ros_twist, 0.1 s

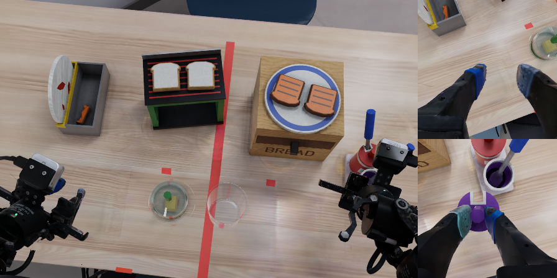R 272 -254 133, 45 -10 -89, -22 -97 0, 12. L 201 237 179, 65 -24 -73, -35 -94 0, 31. Camera 54 -10 899, 34 4 -94, 12 -99 0

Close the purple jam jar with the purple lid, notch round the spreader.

right_twist: {linear: {x: 0.024, y: -0.031, z: -0.012}, angular: {x: 0.02, y: 0.01, z: -0.76}}
right_gripper: {position: 0.000}
left_twist: {linear: {x: 0.000, y: 0.000, z: 0.000}, angular: {x: 0.00, y: 0.00, z: 0.00}}
left_gripper: {position: 0.032}
